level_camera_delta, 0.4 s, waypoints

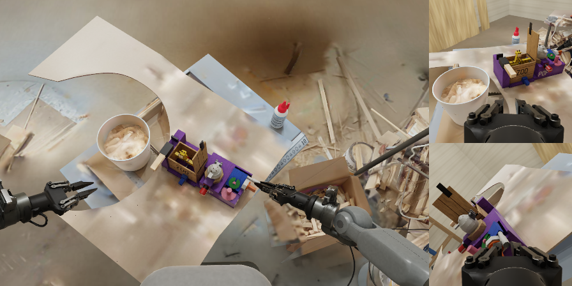R 152 1055 372, -81 32 49, 56 66 49, 18. L -336 926 316, 67 55 50, 59 0 -80, 22. Camera 1113, 1 90 44, 100 -1 0

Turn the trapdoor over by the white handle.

R500512501475510515498 L500500500500500500499
